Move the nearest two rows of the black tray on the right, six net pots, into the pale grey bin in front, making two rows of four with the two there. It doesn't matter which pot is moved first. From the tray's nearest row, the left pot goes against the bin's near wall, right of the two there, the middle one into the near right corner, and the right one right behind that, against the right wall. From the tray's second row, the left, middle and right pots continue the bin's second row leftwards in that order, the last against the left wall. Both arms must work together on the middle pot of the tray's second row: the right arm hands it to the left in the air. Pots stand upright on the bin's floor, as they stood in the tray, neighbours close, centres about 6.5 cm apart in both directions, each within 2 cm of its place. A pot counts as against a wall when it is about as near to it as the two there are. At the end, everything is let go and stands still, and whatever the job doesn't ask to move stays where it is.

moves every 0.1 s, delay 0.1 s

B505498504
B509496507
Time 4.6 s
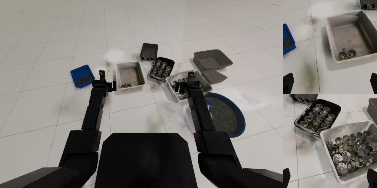C560 R576631348509554584599487497099e581607231 L439629349490553584599514503099e434607232

B514494510
B518493511
B519492512
B520492512
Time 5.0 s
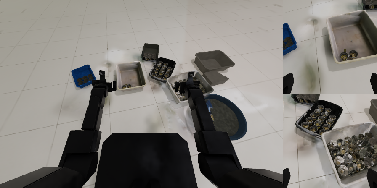C560 R576631349509554584599487498099e581607231 L439629350490553584599514503099e434607232

B519492512
B519492512
B519492512
B519492512
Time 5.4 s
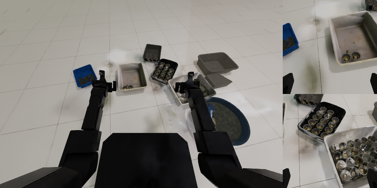C561 R576631347510554584599487496099e580607229 L439629350491553584599514502099e433607232

B519491512
B520491512
B520491512
B520492512
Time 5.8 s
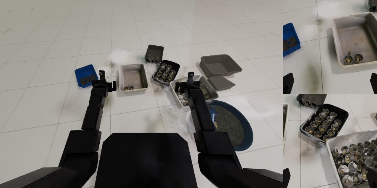C560 R578631346511554584599487496099e581607229 L441629350491553584599514501099e434607232

B519492512
B519492512
B519492512
B519492512
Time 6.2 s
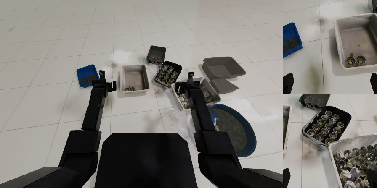C560 R580631348509554584599487497099e585607231 L443629349490553584599514503099e438607232

B519491512
B519491512
B519491512
B519492512
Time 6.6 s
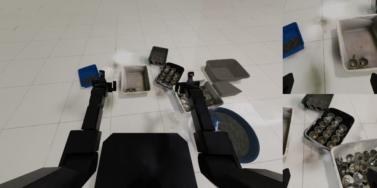C560 R575630347509554584599487498099e581606230 L438628348489553584599514503099e434606230

B519492512
B519492512
B519492512
B520491512
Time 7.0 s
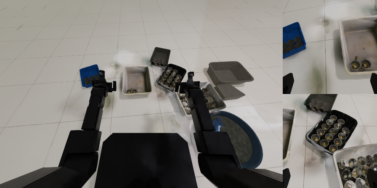C559 R577629349510554584599487496099e581605231 L440627351491553584599514502099e434605234

B520491512
B520491512
B519491512
B519492512
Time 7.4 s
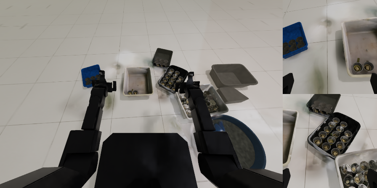C561 R574632349508554584599487498099e580608231 L437630349489553584599514504099e433608231

B519492512
B519492512
B519492512
B519491512
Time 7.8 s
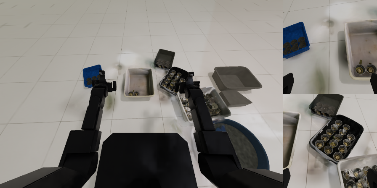C560 R577630349510554584599487497099e581606231 L440628350490553584599514503099e434606233

B519491512
B519491512
B519491512
B519492512
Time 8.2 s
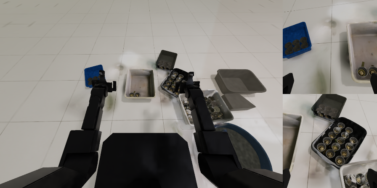C560 R574628348510554584599487497099e578603231 L437626350490553584599514503099e431603232

B519492512
B519492511
B519491512
B519491512
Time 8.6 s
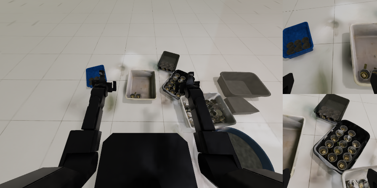C561 R576632349508554584599487498099e582608231 L439630349489553584599514504099e435608231

B519491512
B519491512
B519491512
B519492512
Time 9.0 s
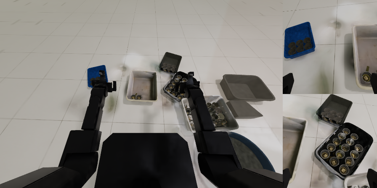C560 R573630346509554584599487497099e578606228 L436628347490553584599514503099e430606229

B519492512
B519492512
B519491512
B519491512
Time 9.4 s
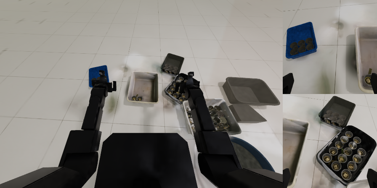C560 R577631353510554584599487497099e582606235 L440629355490553584599514502099e435606237

B519491512
B519491512
B519491512
B519491512
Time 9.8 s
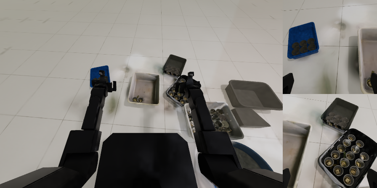C560 R575630349509554584599487497099e580605231 L438628350490553584599514503099e433606232

B519491512
B519492512
B519492512
B519492512
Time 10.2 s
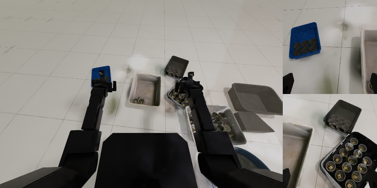C560 R576630348510554584599487497099e581605231 L439628351490553584599514502099e433605233

B519491512
B519491512
B519491512
B519491512
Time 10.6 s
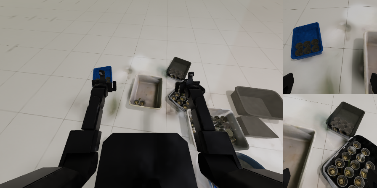C560 R571633345510554584599487497099e575608227 L434631346490553584599514503099e428608229

B519491512
B519491512
B519491512
B519492512
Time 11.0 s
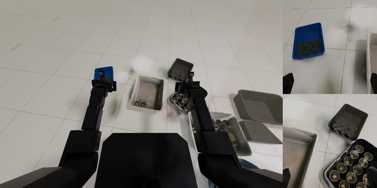C560 R574632346510554584599487497099e578607228 L437630348491553584599514502099e431608230

B519492512
B519492512
B519492512
B519492512
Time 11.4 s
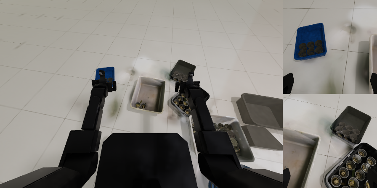C560 R577631350509554584599487497099e582607232 L440629351490553584599514503099e435607233

B519492512
B519492512
B519492512
B519492512
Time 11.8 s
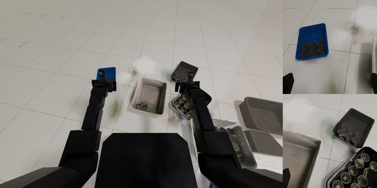C560 R577627350510554584599487497099e582603232 L440625352490553584599514503099e435603234

B519492512
B519492512
B519493512
B520493512
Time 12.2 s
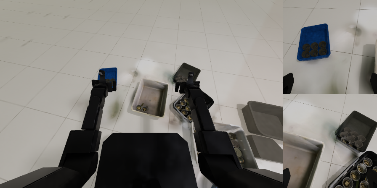C559 R576629351508554584599487498099e582605233 L439627350489553584599514504099e435605233

B520493512
B520493512
B520493512
B520493512
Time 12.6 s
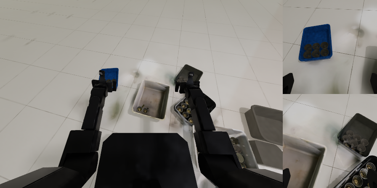C561 R577630352508554584599487499099e584606234 L440629350488553584599514505099e437606232

B519493512
B519493512
B519493512
B519493512
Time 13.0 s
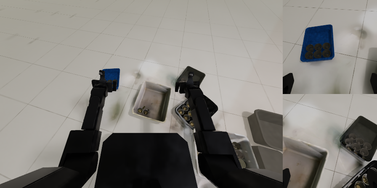C560 R578630349510554584599487497099e582606232 L441628351490553584599514503099e435606233

B520493512
B520493511
B520493512
B520493512
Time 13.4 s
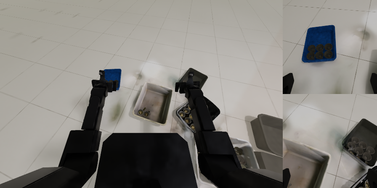C560 R576632348510554584599487496099e579608231 L439630351491553584599514502099e432608233

B520493512
B520493512
B515495509
B510496505
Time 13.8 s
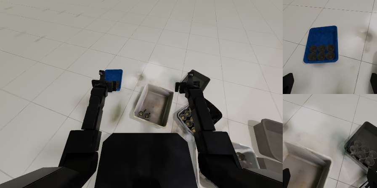C560 R581629348510554584599487496099e585605230 L444627351491553584599514502099e437605233

B506498502
hold
hold
hold
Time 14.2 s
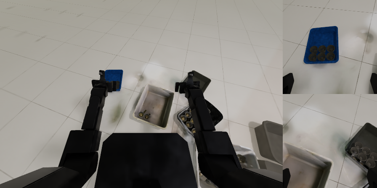C560 R575634349509554584599487498099e581609232 L438632350489553584599514503099e434609232

hold
R506511493498501501460
R513522487497501501460
R517533480494502502460
R523540475491503501470
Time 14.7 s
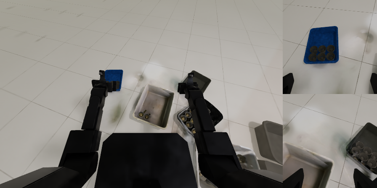C560 R575635349508553584599488498064e581609231 L438632350489553584599514503099e434609232

R524537477491503501486
R523535479492503502500
R523534479492503502500
R524536477490504502500
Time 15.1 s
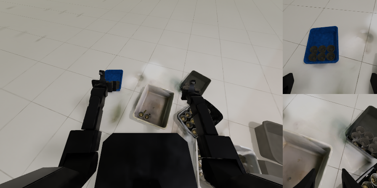C560 R582649341508562578600493495034e583609227 L438632350489553584599514503099e434609232

R524535476490504502500
R523534477490503502500
R523535476489504502500
R524535476489504502500
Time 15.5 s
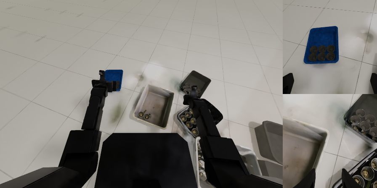C560 R589661335508571570600496492034e585608225 L438632350489553584599514503099e434609232

R523534477489504503500
R524534477489504503500
R525532479490504503500
R524531479491504504500
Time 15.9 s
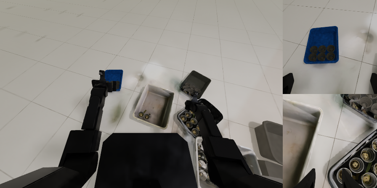C560 R595674326507581559599500488034e588608225 L438632350489553584599514503099e434609232

R524529482492504504500
R525528485492505504500
R525527486492505505500
R525527485492504505500
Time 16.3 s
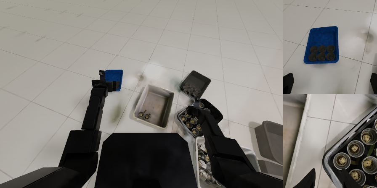C560 R601686318503587549598506483034e591606227 L438632350489553584599514503099e434609232

R525528484492504504500
R525529483493504503500
R523530484493504504500
R522532483492504504500
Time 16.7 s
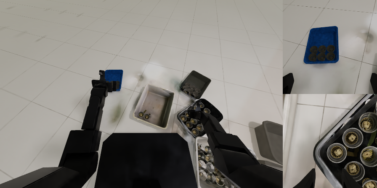C560 R607697313498591541597511479034e595604235 L438632350489553584599514503099e434609232

R522533486492505503500
R518523485491504503500
R512515484492503503500
R510512483494502501500e505508496
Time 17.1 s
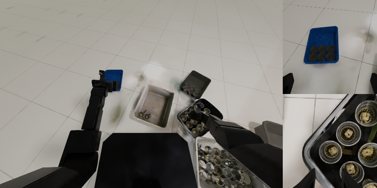C560 R612706312495593537596515475034e599598253 L438632350489553584599514503099e434610232

R508513487497501499500e502518482
R505514493
R502509501 L500502501
R504506503500500500500e505496521
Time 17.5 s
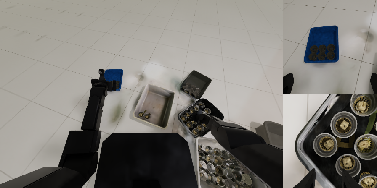C560 R617701307496594533595514472034e603591251 L442623350490554584599514503099e436603232

R504506498496501501500
R509506499
R509510497 L500498501
R510508498499501500500 L499497501
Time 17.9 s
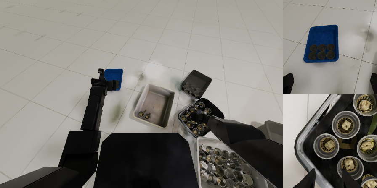C559 R614704308495594532595515471034e600592257 L440625352491554584599514502099e433606235

R509508499 L499498502
R508508501 L498499502
R504508503 L498498502
R504507503500501501500 L497497502
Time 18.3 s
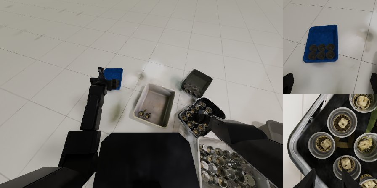C559 R611702307495595531595514471034e597590257 L436620352491554584599514502099e429605235

R504507502 L497498502
R505508501 L497499501
R503507499
R502506501
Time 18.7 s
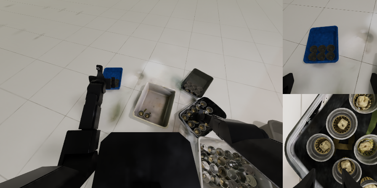C560 R615703307494595531595515471034e601591257 L439618351490553584599514503099e432606234

R502507501
R503507503
R503508502
R502509502
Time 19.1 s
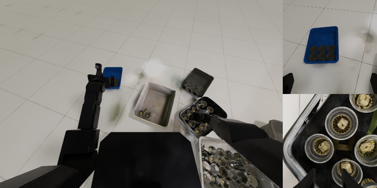C560 R616702308494595531595515472034e603589257 L440615349489553584599514504099e434605233

R502510502
R502508502
R502507502
R502507502
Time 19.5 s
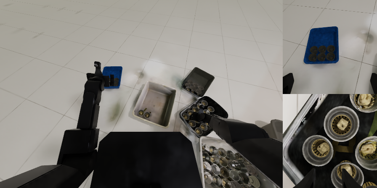C560 R615703308494595531595515472034e601591258 L438613350490553584599514504099e432606234

R502508502
R502509502
R502507502
R501504500
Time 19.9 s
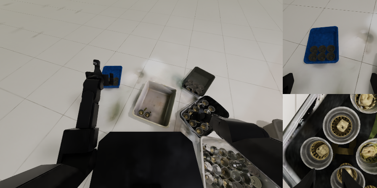C560 R619700308494595531595515471034e605587257 L442607350490553584599514503099e435602235

R502502500
hold
hold
hold
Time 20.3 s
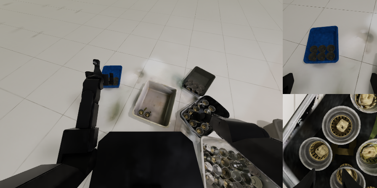C560 R615703308494595531594515471034e601591258 L438610351490553584599514503099e431606236

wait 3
R500503503499500500500
R500506503
R500509503
R499512499 L500503500
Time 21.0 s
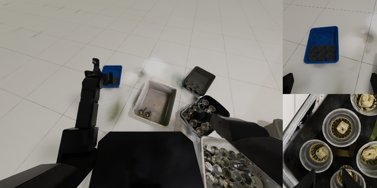C560 R615702310494595531594515471034e601590258 L438609351490553584599514503099e431606237

R499511500 L501503500
R499511500
R499511501
R499510501
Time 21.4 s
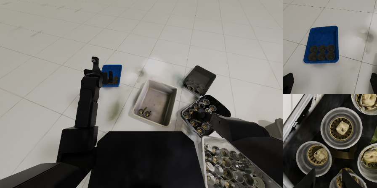C560 R615702306494595531594515470034e601590255 L439606349491553584599514502099e431605235

R499510501
R499509504
R499509504
R499510503
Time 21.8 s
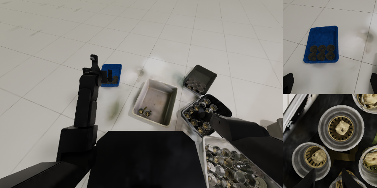C560 R616703311494595530594515471034e602591259 L440604351490553584599514503099e432606238

R498509504e498513497
R498509503e498513496
R498509504
R497511501
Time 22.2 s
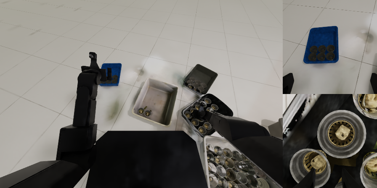C561 R615701309494595530594515471034e601590256 L438600348490553584599514503099e430605236

R496511501
R496511501
R496511501
R496511501
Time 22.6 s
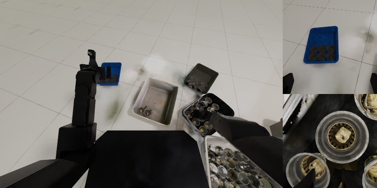C560 R614698313494595531594515470034e599587260 L436595352490553584599514503099e428602241

R496510502
R496509502
R496507502500499500466
R496505500500499500466
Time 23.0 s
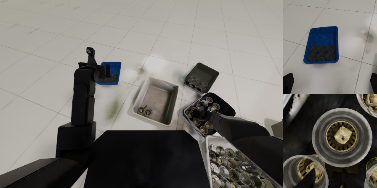C561 R618704310494595530595515472026e604594257 L440599347489553584599514504099e433608237

R495503500500499500481e498504498
R495502501500500500495e498503497
R495502502501503502495
R497503498500496499495
